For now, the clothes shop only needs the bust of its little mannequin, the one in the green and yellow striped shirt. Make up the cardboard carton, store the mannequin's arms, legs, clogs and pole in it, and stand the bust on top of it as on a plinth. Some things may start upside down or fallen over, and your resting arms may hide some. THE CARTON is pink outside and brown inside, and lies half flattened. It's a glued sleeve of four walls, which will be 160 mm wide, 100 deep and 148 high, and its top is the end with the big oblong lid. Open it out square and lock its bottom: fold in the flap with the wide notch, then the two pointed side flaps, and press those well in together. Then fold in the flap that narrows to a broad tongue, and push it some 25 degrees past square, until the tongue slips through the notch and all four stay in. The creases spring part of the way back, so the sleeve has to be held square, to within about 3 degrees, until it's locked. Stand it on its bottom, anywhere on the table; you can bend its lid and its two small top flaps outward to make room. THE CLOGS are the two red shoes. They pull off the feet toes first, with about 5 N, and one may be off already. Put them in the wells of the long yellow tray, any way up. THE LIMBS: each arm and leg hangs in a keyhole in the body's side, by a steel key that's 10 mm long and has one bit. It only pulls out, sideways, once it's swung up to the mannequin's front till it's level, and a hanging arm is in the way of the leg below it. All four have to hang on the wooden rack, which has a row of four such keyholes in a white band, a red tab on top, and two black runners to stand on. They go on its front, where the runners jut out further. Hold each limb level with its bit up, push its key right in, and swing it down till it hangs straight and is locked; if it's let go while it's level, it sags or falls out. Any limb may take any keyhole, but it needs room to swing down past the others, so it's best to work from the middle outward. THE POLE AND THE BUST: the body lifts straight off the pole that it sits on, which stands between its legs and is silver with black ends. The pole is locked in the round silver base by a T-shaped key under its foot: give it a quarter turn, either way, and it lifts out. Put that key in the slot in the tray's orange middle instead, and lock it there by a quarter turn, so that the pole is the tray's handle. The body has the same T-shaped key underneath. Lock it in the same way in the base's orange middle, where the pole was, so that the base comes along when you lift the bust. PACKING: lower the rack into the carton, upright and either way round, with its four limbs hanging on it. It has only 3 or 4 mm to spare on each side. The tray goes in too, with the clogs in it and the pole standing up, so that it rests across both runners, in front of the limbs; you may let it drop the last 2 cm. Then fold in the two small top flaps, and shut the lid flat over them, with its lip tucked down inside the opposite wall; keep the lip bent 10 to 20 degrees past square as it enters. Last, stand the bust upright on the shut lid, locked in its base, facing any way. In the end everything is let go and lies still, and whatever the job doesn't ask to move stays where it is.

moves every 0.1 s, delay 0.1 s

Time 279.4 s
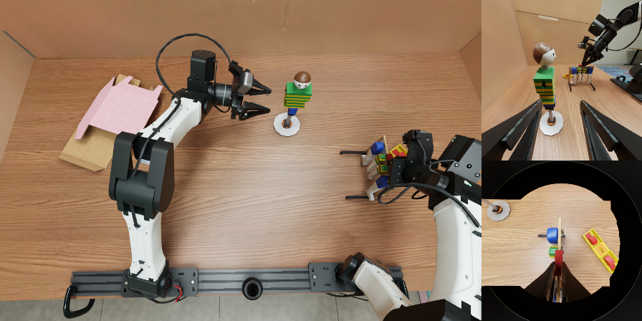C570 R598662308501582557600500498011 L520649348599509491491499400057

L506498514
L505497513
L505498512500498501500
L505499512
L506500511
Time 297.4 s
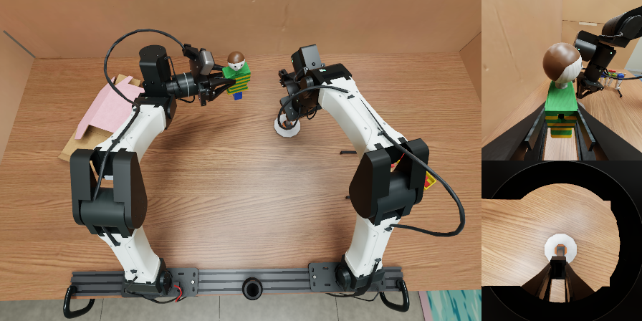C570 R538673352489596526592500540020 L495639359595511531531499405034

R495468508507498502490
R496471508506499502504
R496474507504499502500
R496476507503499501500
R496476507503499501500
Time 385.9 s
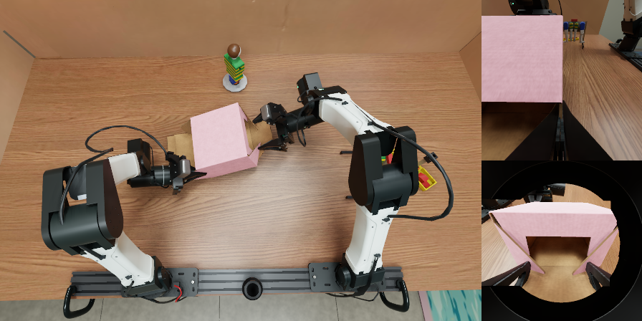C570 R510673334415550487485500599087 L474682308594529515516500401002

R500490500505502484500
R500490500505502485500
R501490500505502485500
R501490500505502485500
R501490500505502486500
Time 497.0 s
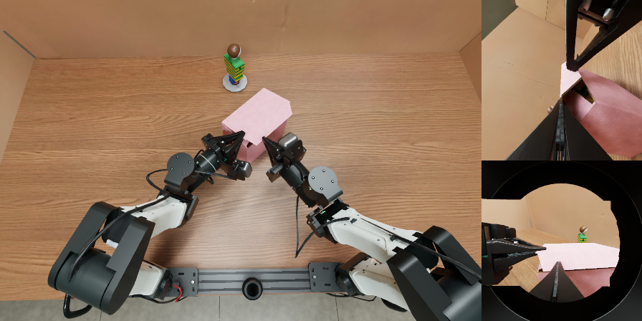C570 R513651321440503580580499560000 L501651325573500569524594474002

R500542499493500496500
R503523496495499498500
R505502493
R503487495501498501500
R500476499503498503500
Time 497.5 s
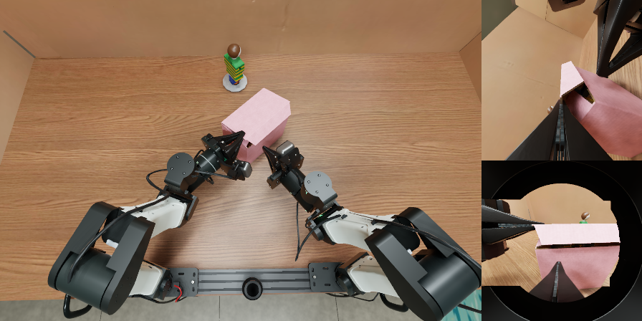C570 R515659318440511579580499561000 L501651325573500569524594474002

R498479502502499502500
R496481504
R495482505503499502500
R495483506503499503500
R496487506503499502500
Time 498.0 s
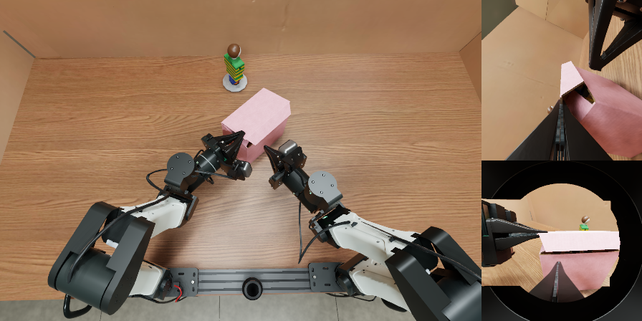C570 R515657317439511579579500561000 L501651325573500569524594474002

R495487505503499502500
R496487505503499502500
R496487506503500502500
R497490504
R498495502
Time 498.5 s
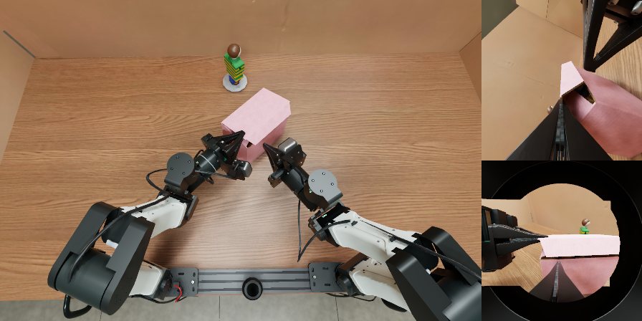C570 R514654319439508579579499562000 L501651325572500569525593474002

R499498501
hold
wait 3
R501498501500500501500
R501494501
R500495500
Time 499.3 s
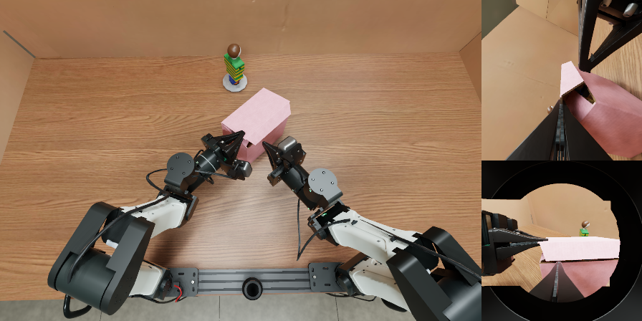C570 R514653319439508579579499562000 L501651325572500569525593474002

R501495500
R501498500
hold
hold
R498502503
R494504505
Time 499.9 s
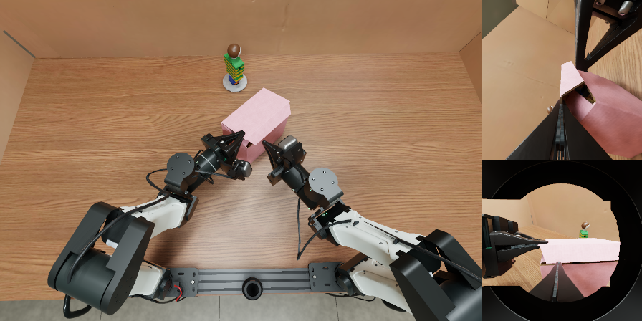C570 R514652319439507579579499562000 L501651325572500569525593474002

R493508507 L503500497500503501498
R493513508499501500500 L505500494500505501498
R494514507 L506500493500506501498
R494515508497501499500 L507499492500506500498
R493514507497501499500 L508499491500507500498
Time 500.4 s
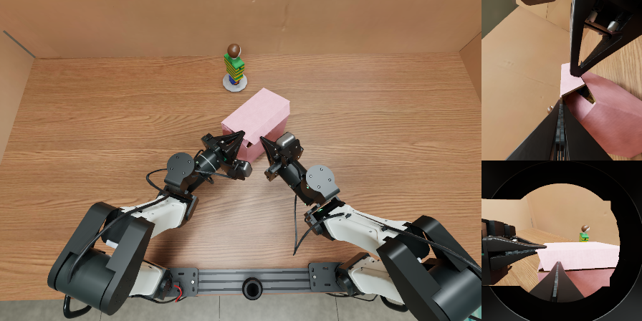C570 R512652322439504579579500562000 L501651325572500569525593474002

R492512507 L509500491500507501498
R494510505 L509499491500507501498
R495506504 L508500491500507500498
R495503503499500499500 L507500492500506500498
R494500504499499500500 L507501493500505501498
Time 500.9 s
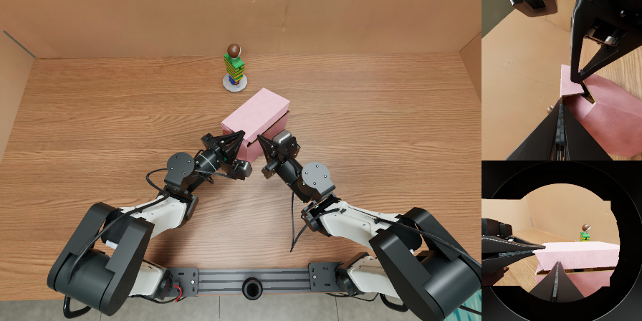C570 R510653323439505579579500561000 L501651325572500569525593474002

R494499503 L507501493500505501498
R495499503 L507500493500505500498
R495499502 L507500493500505501498
R496499502 L507501493500505501498
R496499502 L507500493500505500498
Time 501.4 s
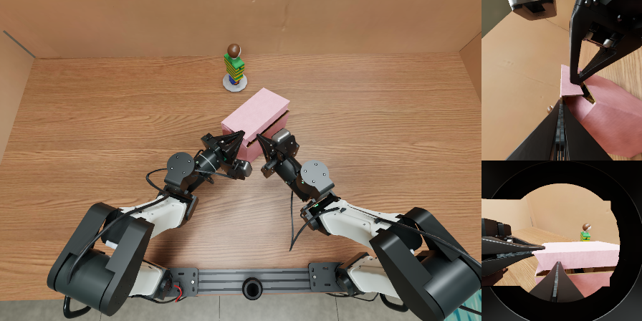C570 R510653324438505579579500562000 L501651325572501569525593473002

R496500502 L507500493501505500498
R496500501 L507501493500505501498
R497500501 L506501493500505501498
R497500500 L506501493501505500498
R497500500 L506501493501505500498
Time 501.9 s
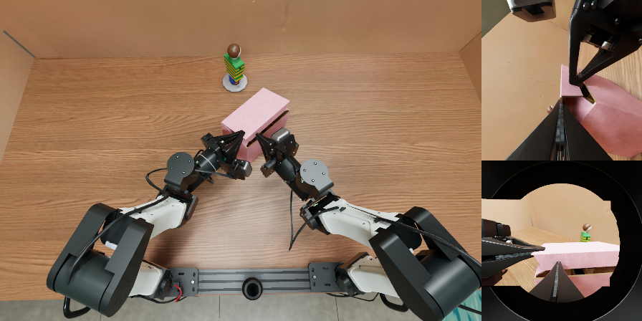C570 R510653324438505579579501562000 L501651325572501569525593473002

R497500500 L506501494500505501498
R497501500 L506505494503504503498
R497501500 L505509495505503506498
R497501500 L505512495507503508498
R497501500 L505514495509502510498
R498500499 L506515494510502511498
R498499499 L506516494510502512498
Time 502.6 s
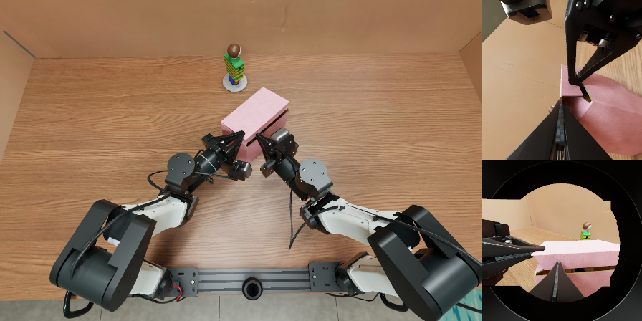C570 R510654325439506579579501561000 L501652326572500569520596479002

R498498498 L507515492511504513498
R499498497 L509514489511505513498
R500498496 L509512489509505511498
R501498495 L509511489507505508498
R501498495 L509511489505506507498
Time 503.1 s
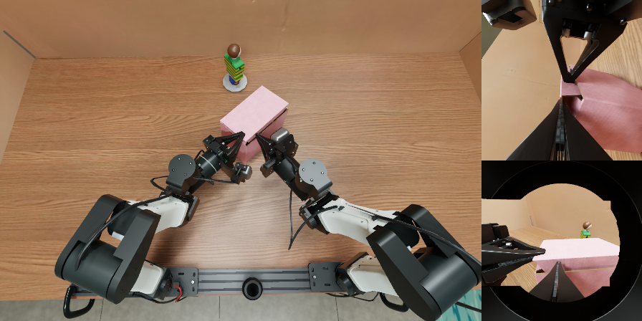C570 R510654325439507579579501561000 L501654326572500570513598487002

R501498495 L509510489504506506498
R501498495 L510509489503506505498
R501498495 L510509489503506505498
R501498495 L509508489502506504498
R501498495 L509508489502506504498
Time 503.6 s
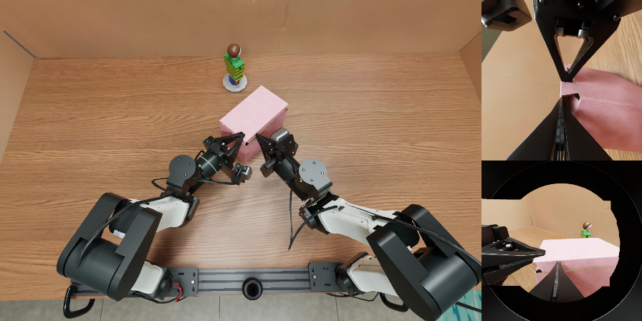C570 R510654325439506579579501561000 L501654326571500570511599489002

R501498495 L509508489502506504498
R501498496 L509508489502506504498
R508500492501499499500 L507508492501504503498
R514501488500499498500 L505508495501503502498
R514490495497499494500 L502508497500501501498
R510481503494499491500 L498508502498498499498
R509474510493499489500 L494508504497496499498
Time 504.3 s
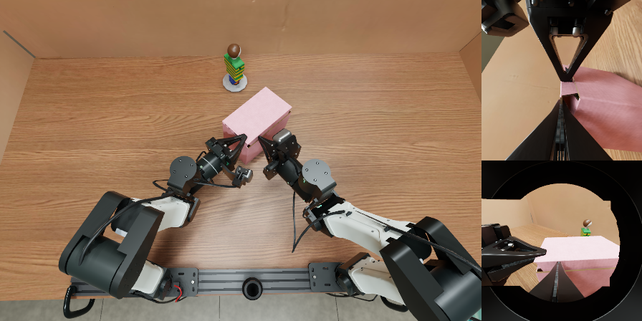C570 R512654323439517577578502562000 L503654324574499567509599491002

R509470512493499489500 L493508505497496499498
R510474511492499488500 L494507504497497499498
R510481509490499488500 L494507505497496499498
R507491511490498488500 L493507506497495500498
R505498513491498489500 L492507507497494500498
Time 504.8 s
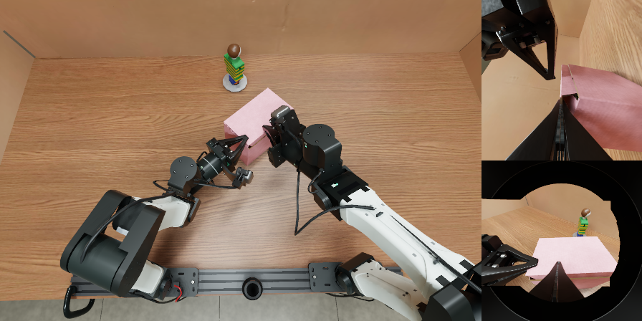C570 R514646328443541571579501562000 L503654324575499566509599491002

R498504516494499492500 L492507507497494499498
R494510515497501495500 L492507506497495500498
R495510511498501496500 L494505505498496500498
R497511508499502497500 L496503503
R496511507 L496503502
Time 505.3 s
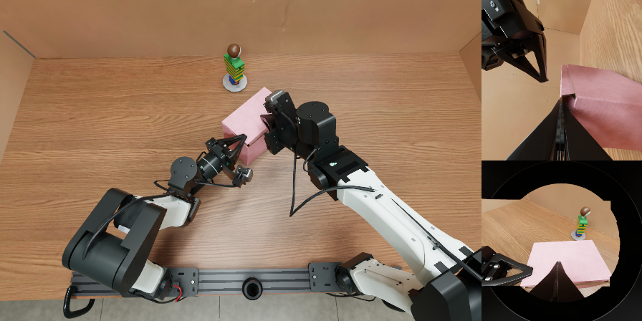C570 R512645333445546570579500562000 L502655325573499568510599490002

R499515503499500498500 L496503502
R502516500 L497503502
R504516497497500498500 L498503501
R505521494495499498500 L498503501
R506524493495499498500 L498503501
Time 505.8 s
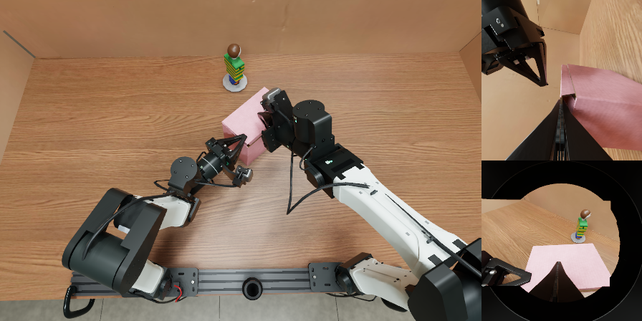C570 R511645334445545570578499562000 L502655325573499568510599490002

R506523493495499498500 L498503501
R506523493495499498500 L498503500
R505521493495499498500 L499503500
R505521493495499498500 L499503500
R505520494496500497500 L499503500
R505520494496500497500 L499503500
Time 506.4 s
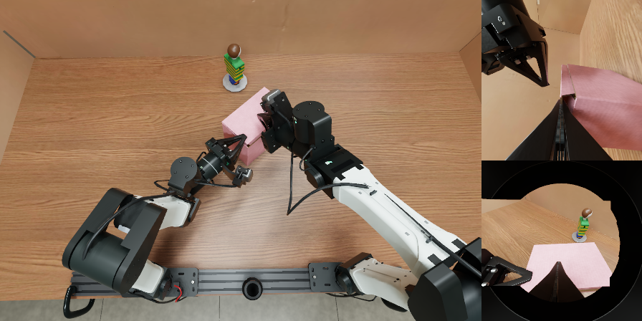C570 R511647333444546569578500563000 L502655325573499569510599490002

R504515495497500498500 L499503500
R503509498 L499503500
R502505499 L499503500
R502502500 L499503500
R502502500 L499503500
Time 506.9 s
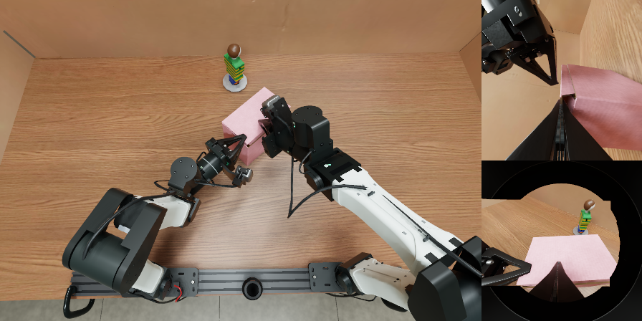C570 R511650332445549568578501563000 L502655325573499569510599491002

L499503500
L499503500
L499503500
L499503500
L499503500499500500514
L499502500499500500508
hold
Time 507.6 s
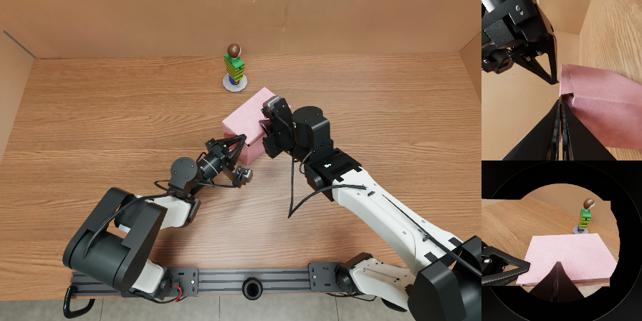C570 R512651332445549568578501563000 L502655325573498569511599491012

L499502501
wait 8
L497500499
L494499496
L489499492
L485499487
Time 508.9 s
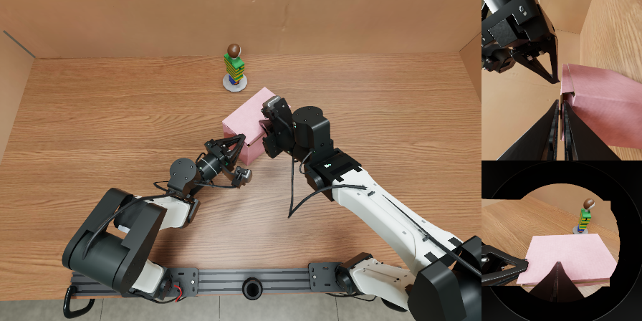C570 R512651332445549568578501563000 L501656324572499569511599490009

R500502500 L482498483
R500503500 L482495481
R501505499 L486478484507502498500
R501504499 L492470489510502497500
R501506499 L497472494510503498500
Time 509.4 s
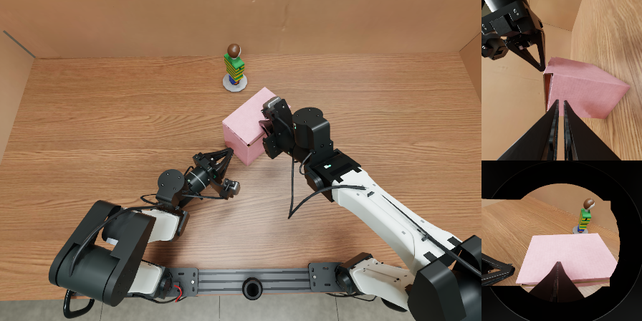C570 R512652332445549568578501563000 L493662317571508570509598481009

R501507499 L501475499510503498500
R501509499 L502474501510502498500
R502510499 L502475501510502498500
R502513498 L502474501510502498500
R503516497 L502475501510502498500
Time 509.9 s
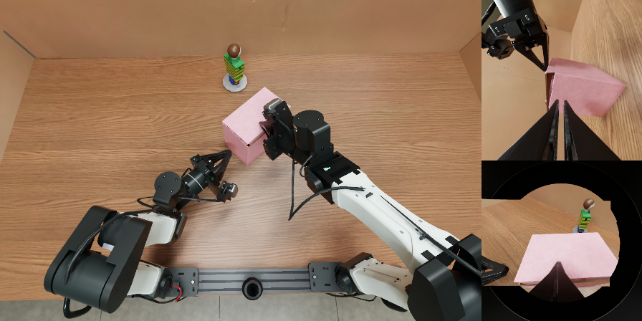C570 R512652332444546569578500563000 L492661316571507570509598481009

R503518497497500498500 L502477501509501498500
R504520496496500498500 L502484502506501499500
R504519497496500498500 L501490503504500500500
R503519497495501497500 L501493503503500500500
R502516498496501497500 L501496503
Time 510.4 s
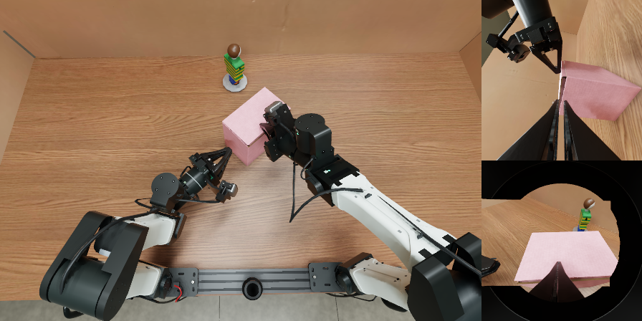C570 R513654332444546569577500563000 L493657316572501569510599487009

R502515498496501498500 L500497502
R502515498496501498500 L500498501
R502515498496501498500
R502513498496501498500
R501509499497500498500
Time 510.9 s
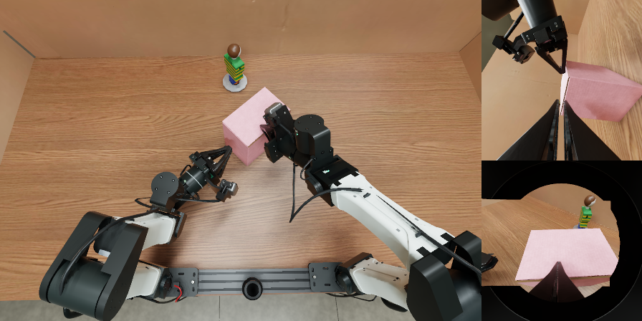C570 R513655331444547568577500563000 L493656316572500569510599489009

R501508498
R501508499
R501507499
R500496501500500500500 L491502512495500496540
R499486502502500501500 L482504524491501493540
R499479503503500501500 L480507528487502491540
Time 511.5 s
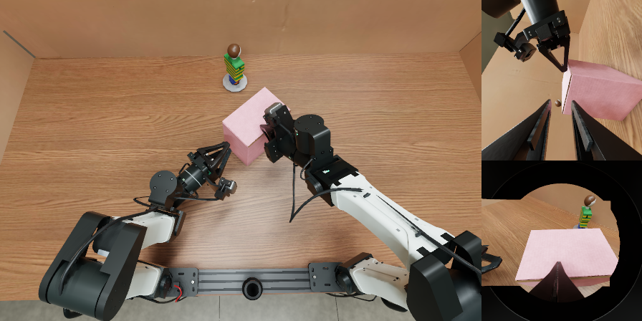C570 R513655331444547568577501563000 L489654321571498571512599490049

R499476503503500501500 L479513525482505489540
R499472503504500502500 L477514522481506486527
R499472503505500502500 L483512515484506488508
R499466502505500502500 L485514515482506486500
R499460503506500503500 L483514520480507485500
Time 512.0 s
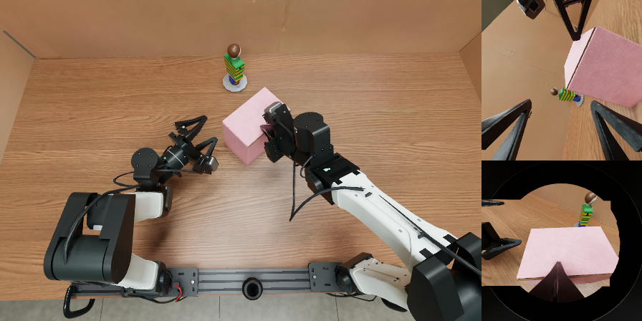C570 R513655331445551566577502563000 L479655332572500570524594475088

R498459504507500503500 L486514516483505488500
R499453505509501504500 L488515517482505487500
R500446506510502504500 L489516521480506485500
R512451500510506504540 L487517526479505484500
R524459494510510504540 L490517523480504485500
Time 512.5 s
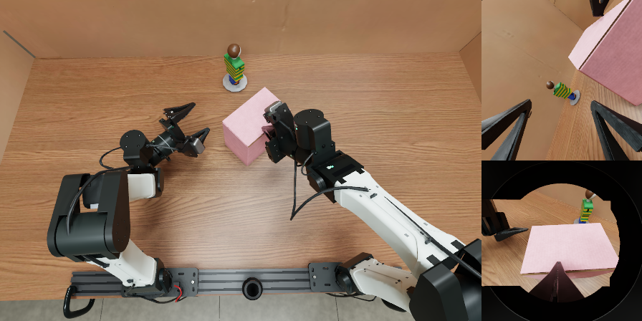C570 R515653329447554565578502562018 L471658343574502567537583458088

R532471489509513504540 L494517520481504486500
R539481485507515504521 L496517521481504486500
R541482485507516504511 L497518523480503486500
R539476487508516504500 L498518522481503487500
R539474486509516505500 L502519523481503487500
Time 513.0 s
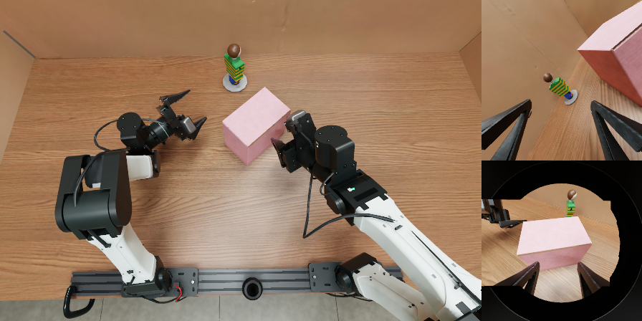C570 R529650322458550576587499549060 L469660353576502565546568443088

R540475485509516505500 L506519524481504486500
R539477486508516504500 L509520522482504487500
R539476486508516504500 L511521524481503487500
R540477485509516504500 L512522527481501486500
R539478485509515504500 L514521527482501487500
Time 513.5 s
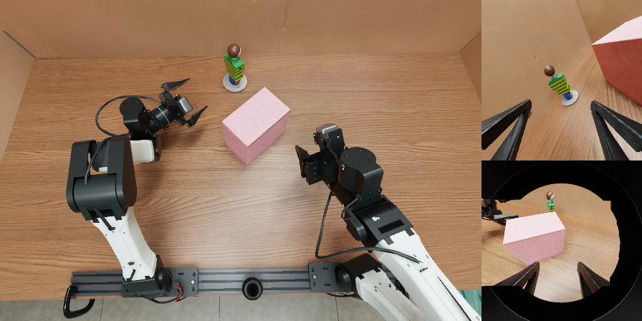C570 R544648315473546584595498531060 L469662365578502563554551433088

R539478484509515504500 L517523528481501487500
R539479483509515504500 L519522529480501487500
R537479483509514504500 L520522528481501487500
R535479484509513504500 L523523528481501487500
R531480486509511503500 L524524527482501487500
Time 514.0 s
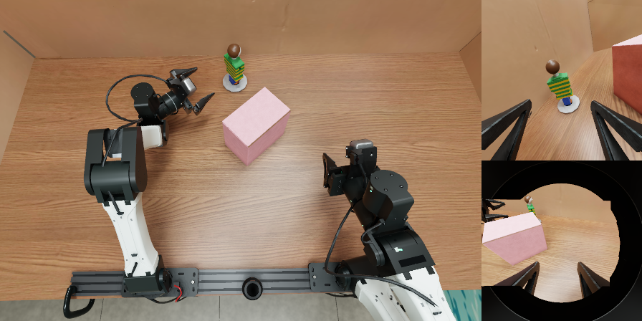C570 R560646308489542590599499512060 L474665377579501561558531424088

R526481488508508503500 L524524524483501488500
R517482490507505502500 L520523518485500490500
R506484494507501502500 L517520514486500492500
R500484497506499501500 L515517513487501493500
R498485498506498501500 L515515511489501493500
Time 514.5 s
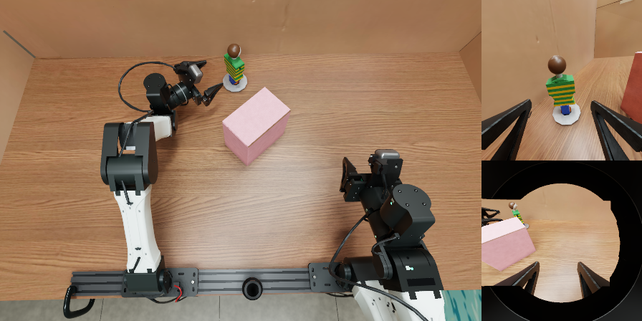C570 R568645304498538592600500502060 L480667386580501560559515421088

R498484499506498501500 L515516509490501494500
R498484499506498501500 L515519507490501494500
R498484499506499500500 L514519506491502495500
R498486499505499500500 L514519506491502495500
R499488500504499500500 L514519506491502495500
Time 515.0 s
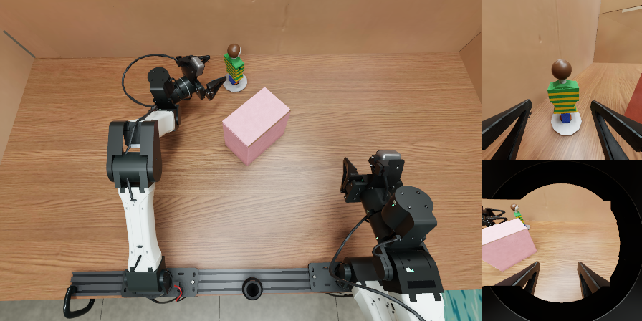C570 R568643304497536593600501503060 L482666389581499559559508420088

R500490500503500500500 L513519504492501496500
R499491501 L511520501493501497500
R500492500 L510520500493501498500
R500492500 L509520500494501499500
R501493500 L509520500495501499500
